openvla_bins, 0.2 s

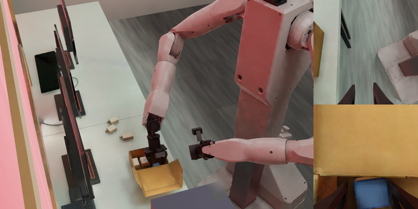R 4 297 1989, 13 96 24, -96 19 -22, 54. L 184 220 1920, -16 15 97, 97 -17 19, 23. Base. Head -44 60. Camera 1548, 0 -76 -65

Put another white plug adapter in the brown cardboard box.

130 116 121 129 128 128 153 128 128 128 128 128 128 69 128 128 128 128 128
